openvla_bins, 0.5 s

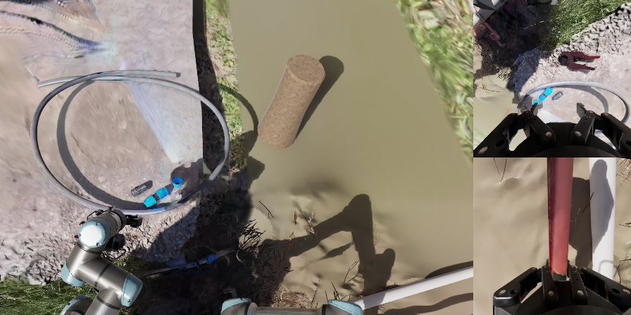R 648 910 1702, -5 51 86, -16 -85 50, 35. L -404 206 1219, -7 1 100, -98 -21 -6, 88. Camera 1835, 16 -48 -86

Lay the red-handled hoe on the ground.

129 147 148 129 128 132 0 128 128 128 128 128 128 255
